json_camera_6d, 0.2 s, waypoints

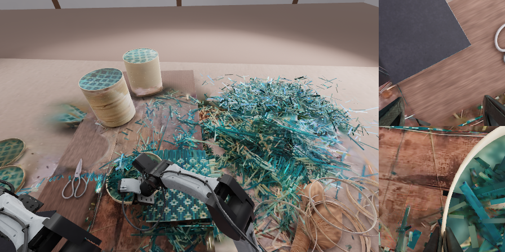R -215 299 715, -60 68 41, -21 -63 75, 4. L -559 313 614, -37 53 76, 39 -66 64, 71. Camera 847, -1 -70 -71
{"right": {"position": [-0.215, 0.299, 0.715], "rotation": [-0.771, -0.362, -0.523, -0.209, -0.633, 0.745], "gripper": 0.004}, "left": {"position": [-0.559, 0.313, 0.614], "rotation": [-0.842, -0.538, -0.040, 0.390, -0.658, 0.644], "gripper": 0.071}}

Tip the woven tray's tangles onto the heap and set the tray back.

{"right": {"position": [-0.182, 0.240, 0.740], "rotation": [-0.765, -0.467, -0.443, 0.005, -0.693, 0.721], "gripper": 0.000}, "left": {"position": [-0.559, 0.313, 0.614], "rotation": [-0.840, -0.541, -0.047, 0.391, -0.664, 0.638], "gripper": 0.070}}
